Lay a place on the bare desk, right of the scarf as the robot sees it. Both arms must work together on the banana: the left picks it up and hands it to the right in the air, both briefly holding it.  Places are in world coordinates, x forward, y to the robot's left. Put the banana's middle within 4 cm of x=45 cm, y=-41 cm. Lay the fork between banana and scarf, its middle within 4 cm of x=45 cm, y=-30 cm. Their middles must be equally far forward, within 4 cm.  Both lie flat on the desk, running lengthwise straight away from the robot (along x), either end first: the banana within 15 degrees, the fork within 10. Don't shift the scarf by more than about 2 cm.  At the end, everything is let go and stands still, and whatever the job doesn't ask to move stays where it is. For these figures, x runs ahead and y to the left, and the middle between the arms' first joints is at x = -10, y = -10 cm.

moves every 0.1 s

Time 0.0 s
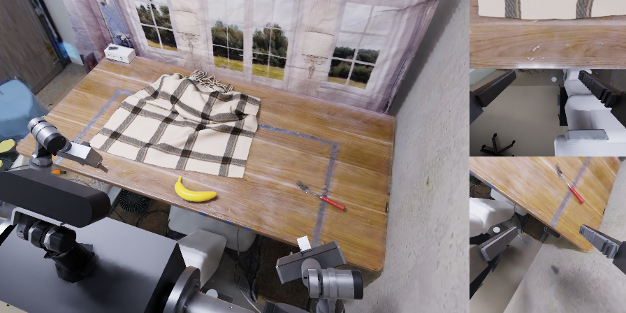C553 R553732341518582554592467519092e560729276 L372745423510596525594499466092e346728372

R507503513498497501463
R513505527497494502463
R521508539495491504473
R525510548494488505486
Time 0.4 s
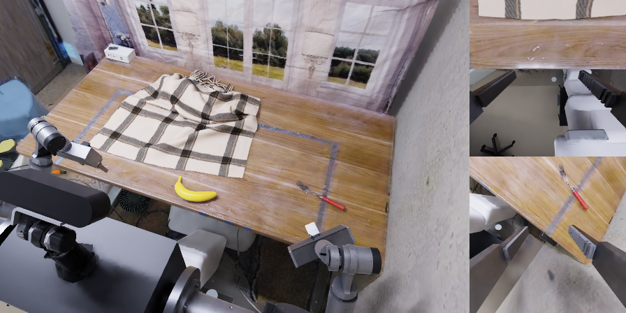C553 R560736354508586550591473532059e563726281 L372745423510596525594499466092e346728372

R526511550492486506495
R526511550491484506500
R527509552491484507500
R527509552491484507500
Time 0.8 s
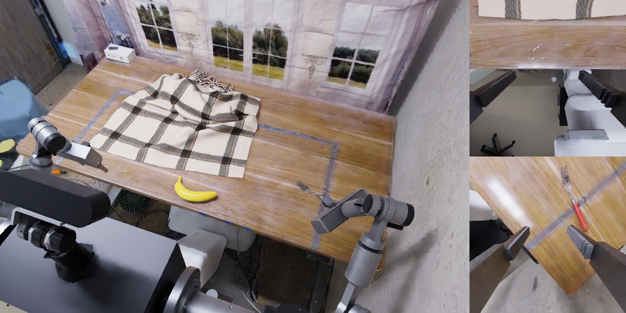C553 R572741375488592537582488556056e570715297 L372745423510596525594499466092e346728372

R527508551493485506500
R527508552493487505500
R521505544495490503500
R517503535496493503500
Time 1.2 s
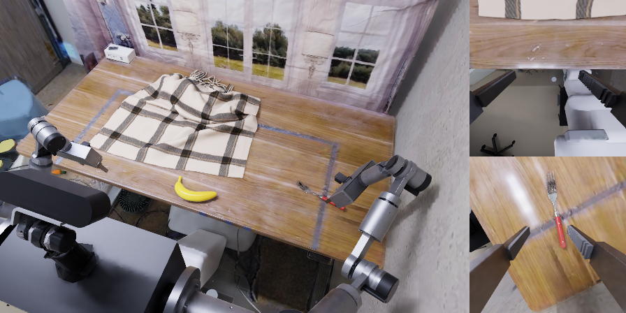C553 R583745394476594524571500571056e573698316 L372745423510596525594499466092e346728372

R509501519499497501500
R500498507
hold
hold
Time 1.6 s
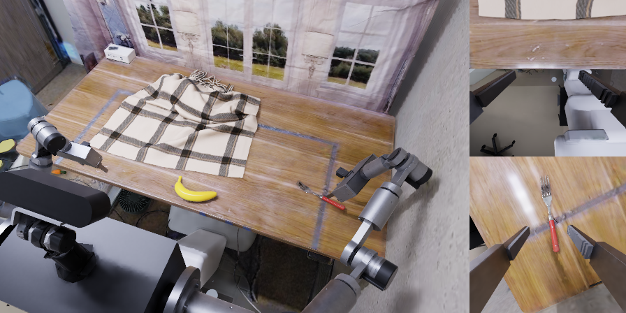C553 R584744398475594524569500572056e572693321 L372745423510596525594499466092e346728372

hold
R501517504501496499484
R502534507503491498484
R502539506503490497492
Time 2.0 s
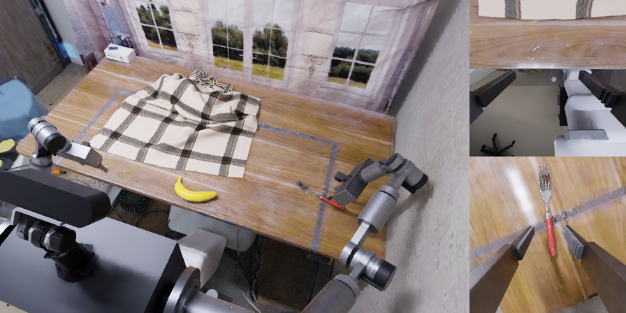C553 R585753399475594524563497577042e571695321 L372745423510596525594499466092e346728372

R501538505503491497500
R500529503502495498500
R500521502
R500514501
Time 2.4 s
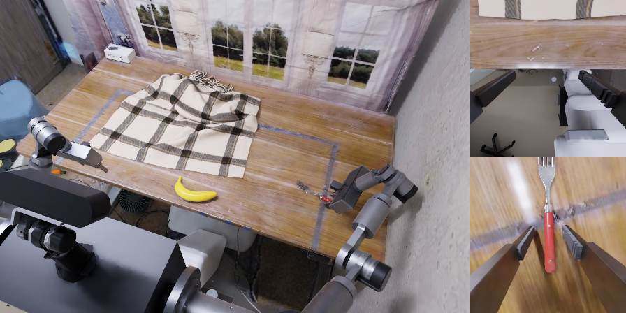C553 R585765400476594525558494581041e570697320 L372745423510596525594499466092e346728372

R500508501
R500504501500500500460
R500501501500500500460
R501500501501500499470
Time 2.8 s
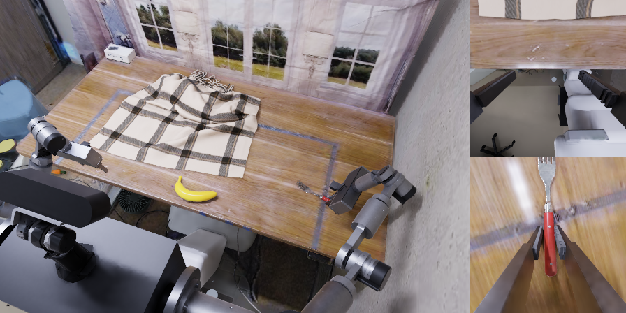C553 R585766400475594525558494581016e569697321 L372745423510596525594499466092e346728372

R499500500500499500483
R499500499500499500487
R500500500500500500487
R500500501500500500487
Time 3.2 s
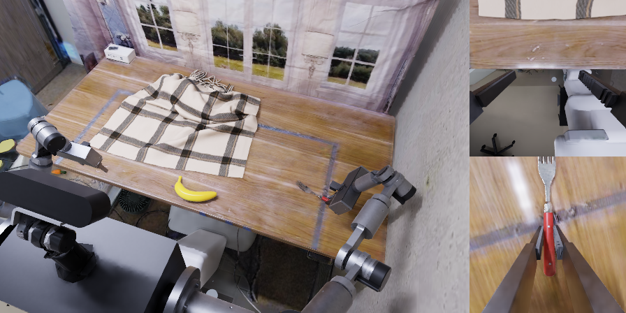C553 R585766400475594525558494581014e569697321 L372745423510596525594499466092e346728372

hold
hold
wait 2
R493487500500503500490
R486474501500506500490
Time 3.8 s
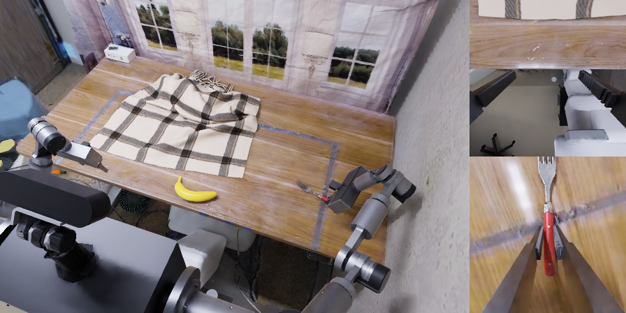C553 R584763400476594525560494580014e568700319 L372745423510596525594499466092e346728372

R469473502500516500490
R454477501500526500490
R449490500500528500490 L516500497498495499478
R449500500500529500490 L531500494495489499478
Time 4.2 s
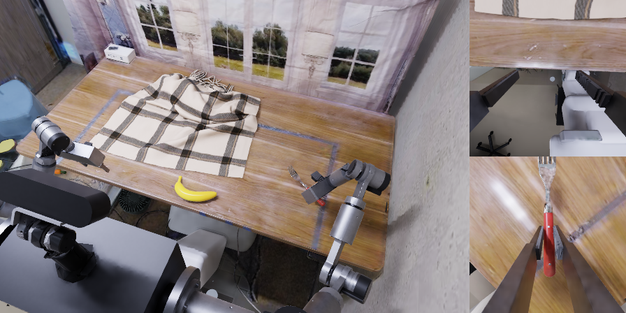C553 R568754401486594532583493555014e562710316 L374745423509597524595498470083e349728372

R450501501500530500490 L547499491492482497487
R451501502500531500490 L558498489490475496500
R450501502500530500490e451515508 L559498489488472496500
R450500501500530500490e449510511 L557497489487472496500
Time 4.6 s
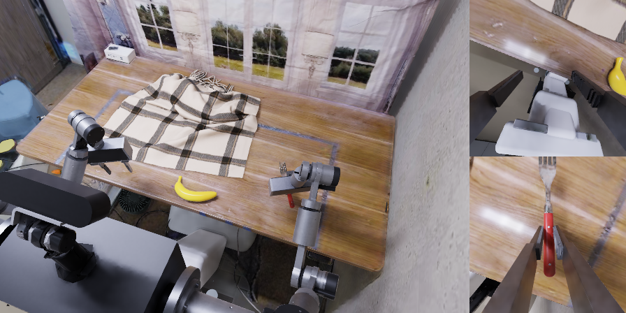C553 R545755402505594534600493504014e541720318 L399745418508599510599491511071e375721372

R447503501500530500490 L557498489487471495500
R445506502500528500490 L556498490488470495500
R457514502500519500490 L556498488487471496500
R471520501500511500490 L557497489487471495500
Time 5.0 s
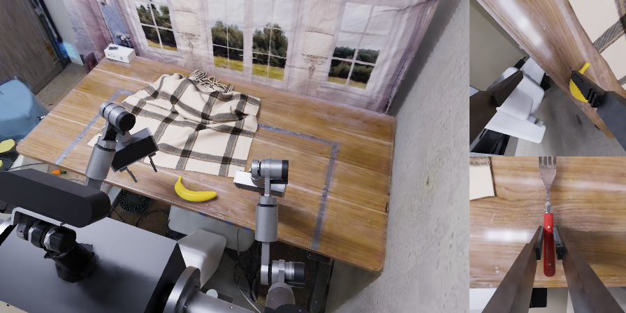C553 R525759403516594531595494470014e523721320 L423745413513599495583492556071e394711368

R484519500500505500490 L560497489488472495500
R491515500 L561498489489474496500e522478496
R496512500 L551498490491481497500e512485501
R498508500 L539498493494487498500
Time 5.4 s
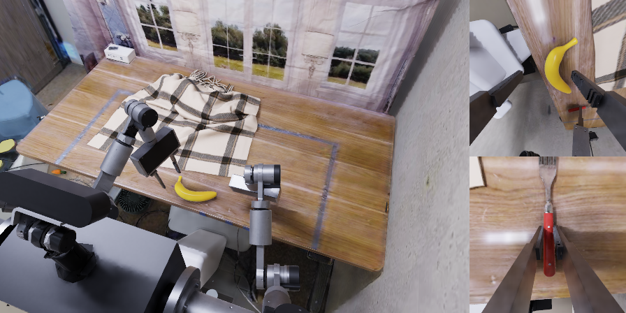C553 R522765403517594530594493467014e520723318 L444744409521597486560498580071e403703365

R499504500 L521498496497494499500
L506499499
hold
hold
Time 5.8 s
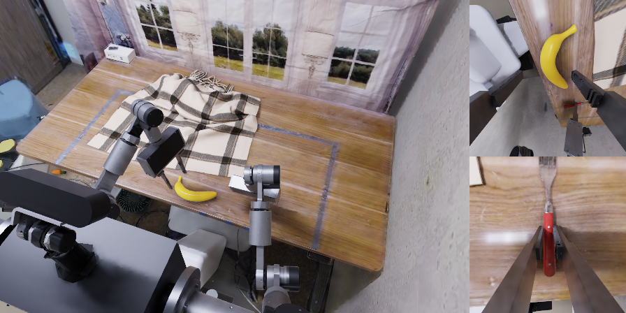C553 R522766403517594530594493467014e520723318 L450744408523596485555500583071e405701365

hold
R500500500500501500527 L501512499500501500491
R500500500500500500527 L503525498500503500491
R500500500500500500520 L505534497500504500500
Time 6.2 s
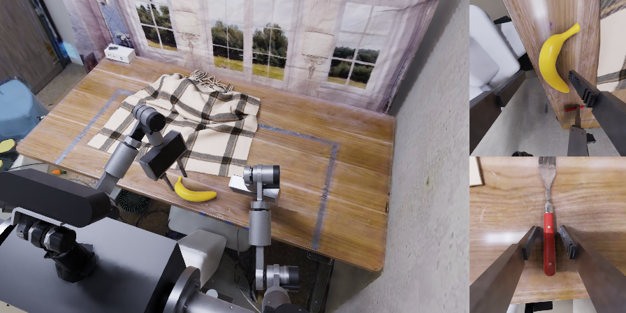C553 R522766403517594530594493466033e520723318 L450749408523596485557500582063e404703364

R500500500500500500507 L506537496500505500500e483519502
R499490497 L505531495e483518504
R498479494 L503524496
R496467491 L503516498
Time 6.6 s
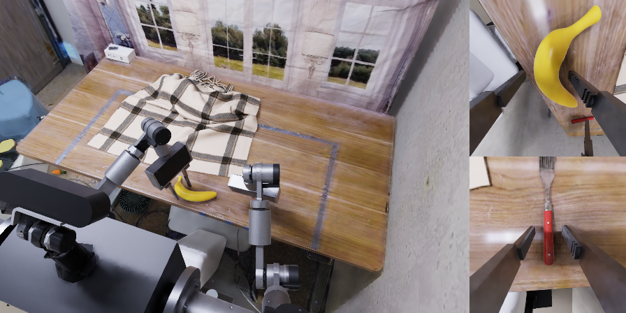C553 R522762401517594529594493466040e520723319 L452762407522596484561500580062e399709365

R495459488 L502511498
R496465490 L501506499500499500460e492506504
R497474492 L500502499500499500460e491506506
R499486496 L499500500500500500460
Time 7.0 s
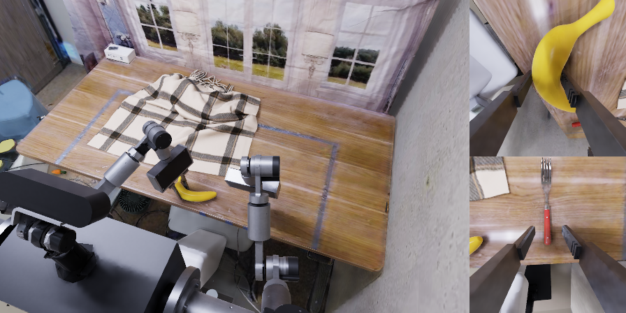C553 R520747397517594530594493466040e519719323 L453765406522596484560500580036e396711366

R500496500 L500500500500500500461
L500500500500500500466
L500500500500500500466
R493492500500491500528 L501495500500500500466
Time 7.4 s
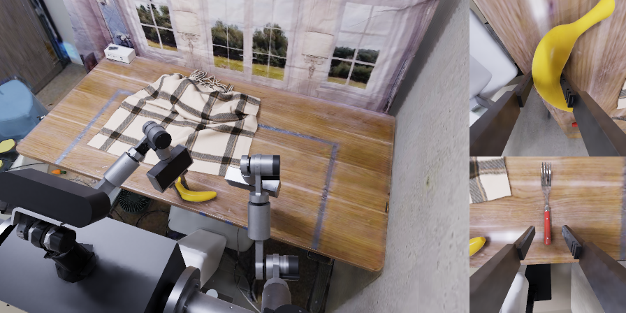C553 R519746397516594530595493469045e520718324 L453764406522596484560500580034e396711366

R486483501501481501528 L501490500
R482480502502473503518 L502484501500501500490
R479479501502467504505 L503479500500503500490
R479481501503466503500 L506476501500506500490e500488515
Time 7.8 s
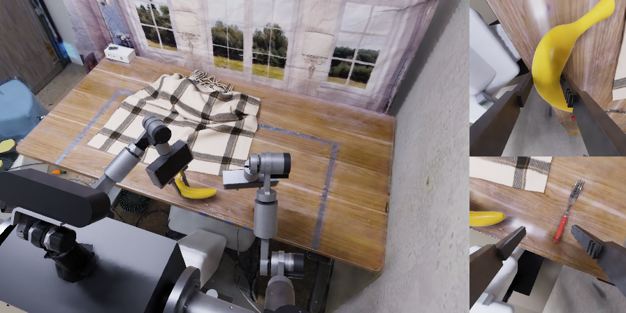C553 R510738397497593536599498513068e523716326 L454757406521596483563500578034e398707368

R478484501503466503500 L508474501500508500490e499484520
R478487501502466503500 L511474502500509499490
R478488501502465504500 L514475502500510499490
R476489501503466504500 L516481502501509500490
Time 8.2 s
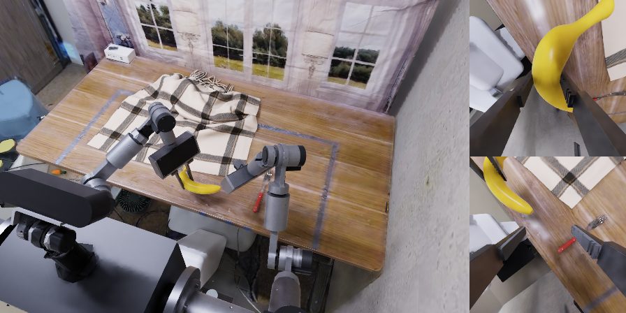C553 R500732398474591532579501562068e528713329 L459747406519596480573500569034e400698375

R475491501503466504500 L518484503501508500490
R473493501502465504500 L515489502500505500490
R471495500502466503500 L511494502500503500490e500483511
R472496501502472503500e490484513 L507497501e497491510
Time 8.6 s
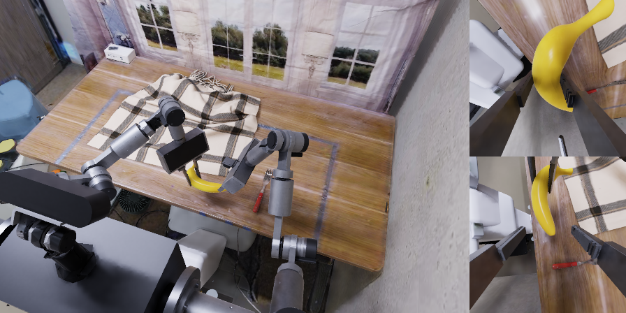C553 R489730398456588517538501592068e530706333 L465743407518596479578500563034e402690379

R474498501502477502500e487486511
R485499500501488501500
R497499500
hold
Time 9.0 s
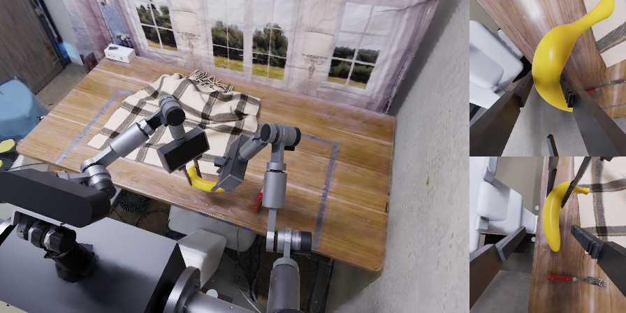C553 R483729398453587510523501597068e526704336 L465743407518596479578500563034e402689380

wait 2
R493514503500500500494
R487528507500499500494
R486530505
R486527504
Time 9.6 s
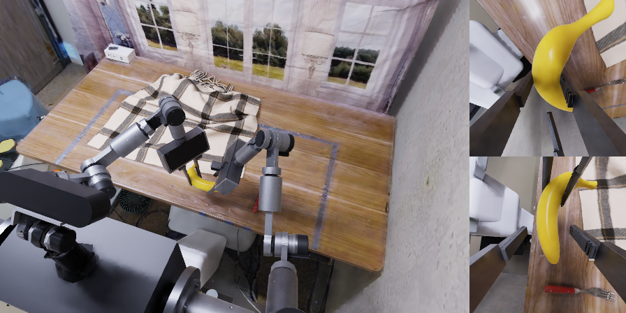C553 R479739401453587511523500597063e525706334 L465743407518596479578500563034e402689380

R489519502
R492514501
R496507501500500500460
R499502500500500500460e494501499
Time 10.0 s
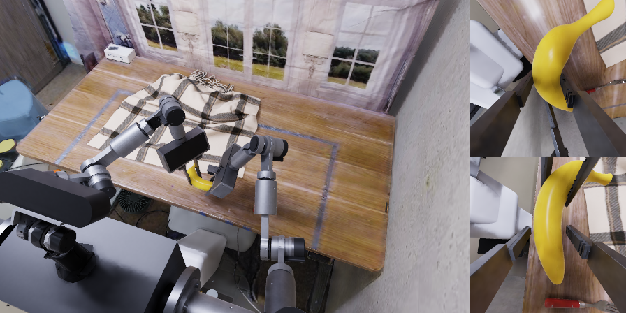C553 R476744401453587511523501597046e523708333 L465743407518596479578500563034e402689380

R500500500500500500460e495501499
R500500500500500500461
R500500500500500500468
R500500500500500500469
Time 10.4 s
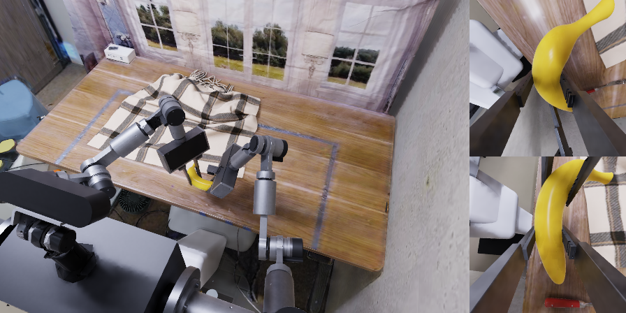C553 R476744401453588510523501597032e521709333 L465743407518596479577500564034e402689380

R500500500500500500469
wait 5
L500500500500500500528
L500500500500500500528
L500500500500500500523
L499500500500499500510
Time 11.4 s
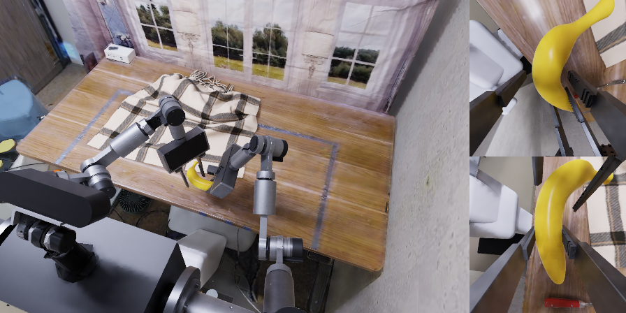C553 R476744401453588510523501597032e521709333 L465743407518596479578499563061e402689380

hold
hold
hold
L497486503
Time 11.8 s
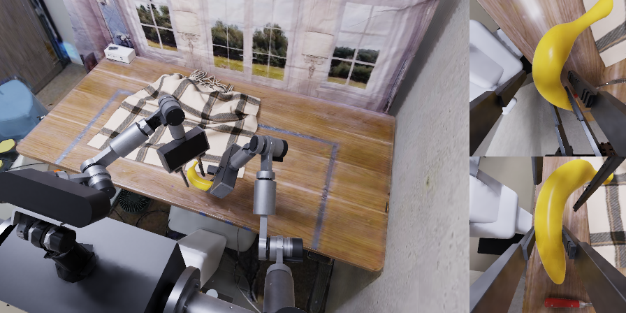C553 R476744401453588510523501597032e522709332 L465742407518596479578500563061e401689380

L495473506
R518501499500504500490 L480466508
R535503498500508500490 L464465507
R553506497500519500490 L451481503
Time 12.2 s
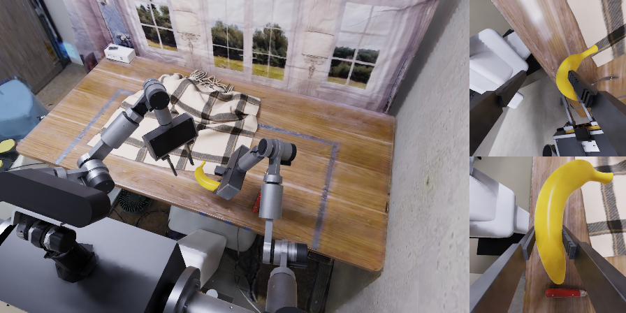C553 R485744401454587515532500595032e525712329 L454729410518596480578499563061e398688383

R561506496500527500490 L445497498
R566507495500531500490 L452503497e477527503
R566507495500534500490 L463502498e480519504
R566507495500535500490 L480501499
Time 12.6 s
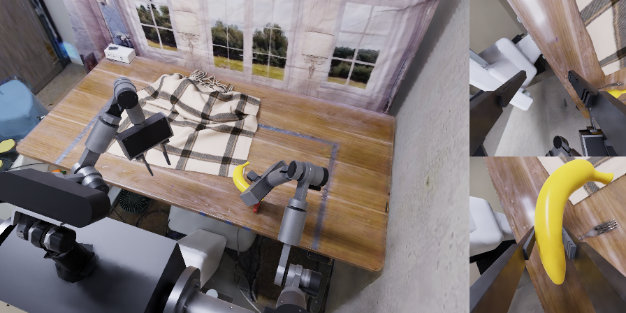C553 R513747399466587535573501569032e534721318 L436728409518596479577499563061e391698384

R563506495500534500490 L495501499
R563510495499532499490
R564514495499531499490
R548523496500523500490
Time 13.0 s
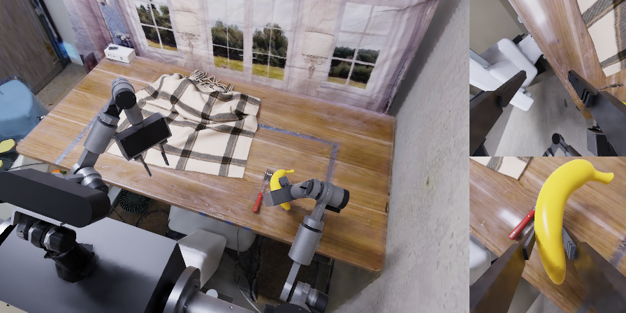C553 R539752397486588546596500528032e537727309 L435729409518596479577499563061e390699384

R530532497500515500490
R515529498500507500490
R504522499
R501516499
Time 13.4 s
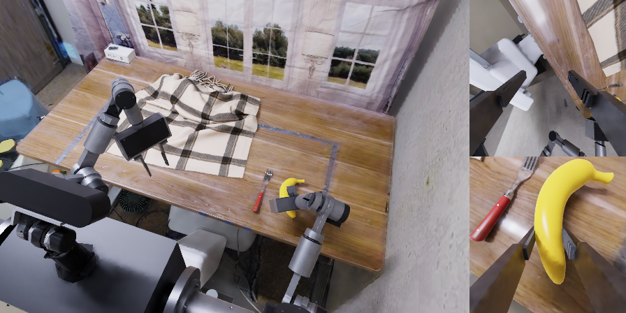C553 R545763397491588547598500519032e536731302 L435729409518596479577499563061e390699384

R500511499 Le495499505
R500505500 Le495499505
hold
hold
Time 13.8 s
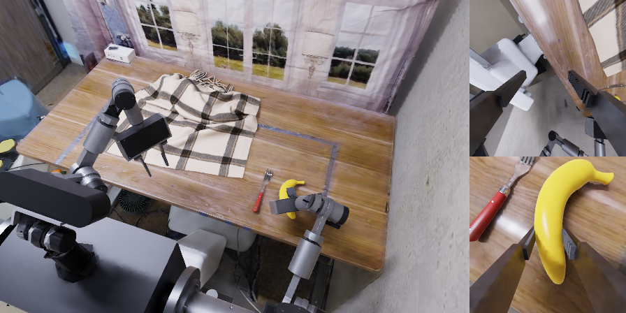C553 R545765396491588547598501518032e536731301 L435729409518596479577500563061e389699385

hold
hold
R500500500500500500529
R500500500500500500529
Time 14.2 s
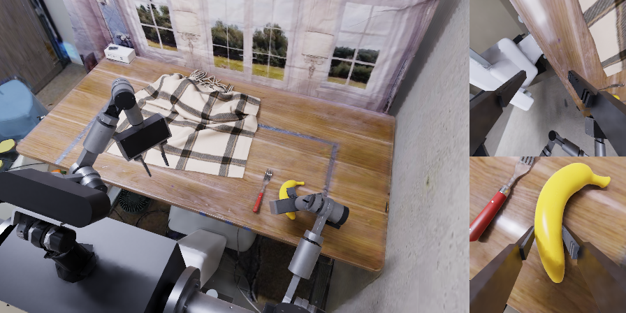C553 R545765396491588547598501518043e536731301 L435729409518596479577500563061e389699385

R500500500500500500523
R500500500500500500510
hold
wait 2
R501483492
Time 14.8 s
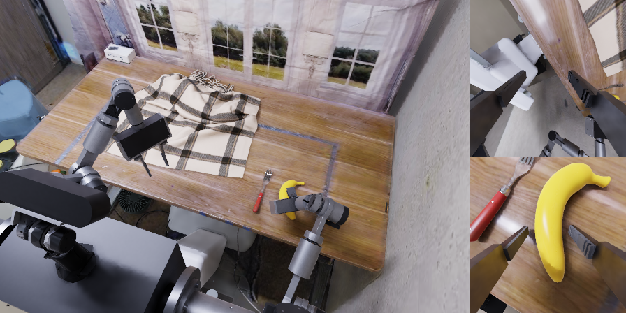C553 R545764395490588547598501519060e537731302 L435729409518596479577500563061e389699385

R503466485
R505450480
R505442475
R505449479
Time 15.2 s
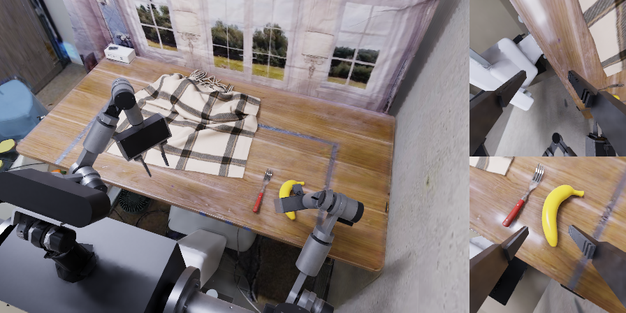C553 R547743387490588547598501519060e541727306 L435729409518596479577500563061e389699385

R505456482
R503476491
R501494499
hold
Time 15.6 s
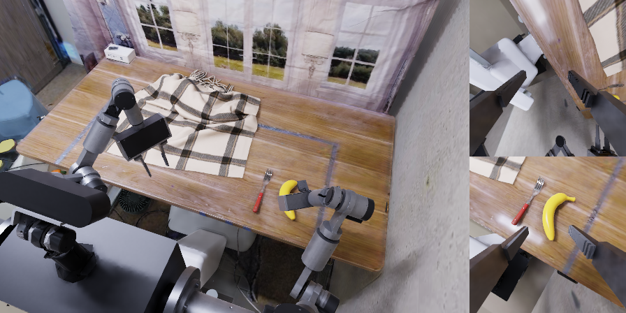C553 R548734384490587548598500519060e544724310 L435729409518596479577500563061e389699385

hold
hold
hold
hold
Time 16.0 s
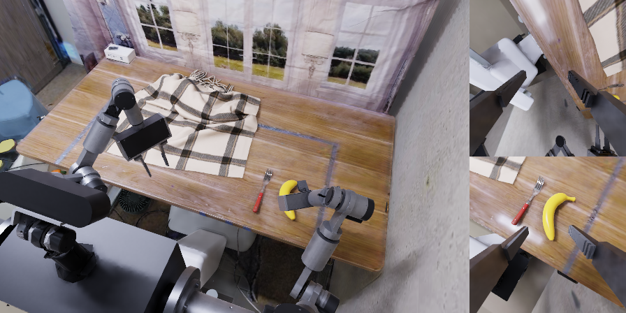C553 R548734384490587548598500519060e544724310 L435729409518596479577500563061e389699385

hold
hold
hold
hold
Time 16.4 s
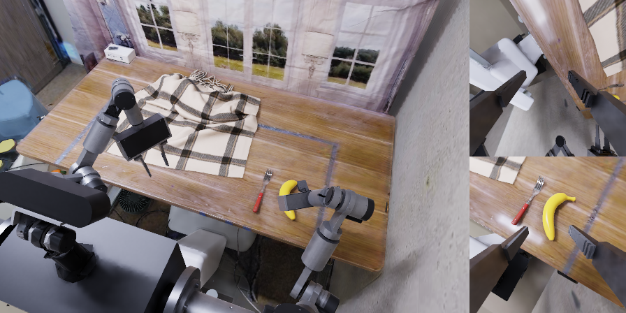C553 R548734384490587548598500519060e544724310 L435729409518596479577500563061e389699385

hold
hold
hold
hold
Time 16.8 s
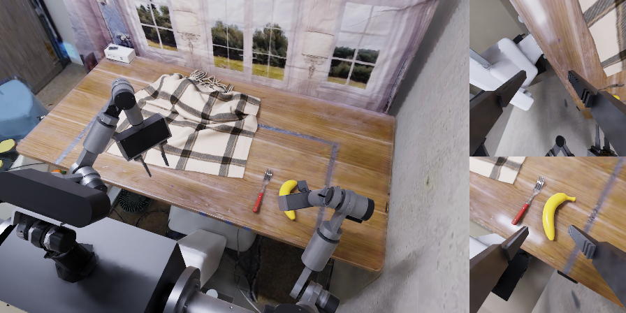C553 R548734384490587548598500519060e544724310 L435729409518596479577500563061e389699385

done
